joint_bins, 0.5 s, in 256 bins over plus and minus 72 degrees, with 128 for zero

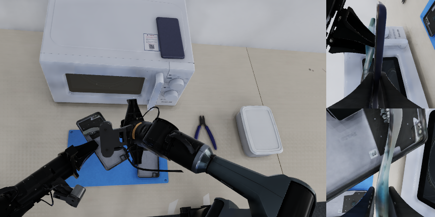R joints 51 80 -55 -14 42 -40, 245 -65 193, 40 24 -89, 90 8 43, 14. L joints -63 86 -11 -14 -60 96, 198 19 197, 62 -76 -18, -9 16 -98, 6. Camera -5 -10 867, 41 -22 -88, -8 -98 21

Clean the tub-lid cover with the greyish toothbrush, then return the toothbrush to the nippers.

120 133 124 129 128 127 0 128 128 128 128 128 128 0
